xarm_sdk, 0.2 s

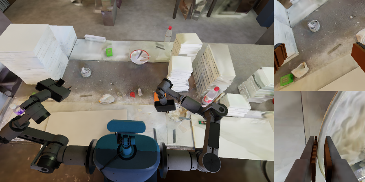R 358 -272 68, -1 -34 -94, -1 -94 34, 6. L 370 403 371, 77 0 -64, -35 -84 -41, 68. Camera -103 -46 1084, 53 2 -85, 4 -100 1
right.set_servo_cartesian([357.8, -271.7, 68.5, 160.1, 0.1, -0.6])
right.set_gripper_position(78)
left.set_servo_cartesian([369.9, 403.0, 371.4, -147.4, -40.3, -44.8])
left.set_gripper_position(850)

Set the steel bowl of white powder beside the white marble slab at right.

right.set_servo_cartesian([357.7, -286.6, 68.5, 160.0, -0.3, -0.4])
right.set_gripper_position(0)
left.set_servo_cartesian([369.8, 403.1, 371.3, -147.4, -40.2, -44.7])
